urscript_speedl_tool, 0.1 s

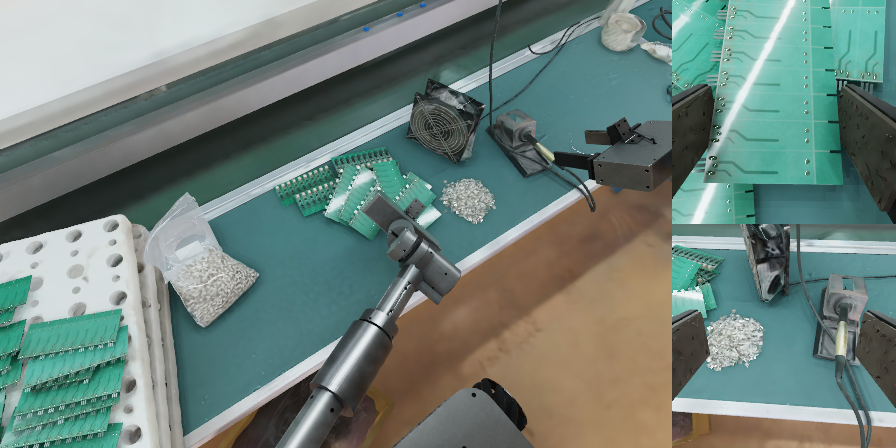R 437 603 510, -46 62 63, 81 1 59, 78. L 137 776 466, 15 77 62, 75 33 -58, 60. Camera 810, 0 86 50, 100 0 0

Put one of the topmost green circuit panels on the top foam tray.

speedl(in_tool([0.000, 0.000, 0.000, 0.00, 0.00, 0.00]), a=5) # right
rq_move(0) # right
speedl(in_tool([0.000, 0.000, 0.000, 0.00, 0.00, 0.00]), a=5) # left
rq_move(76) # left
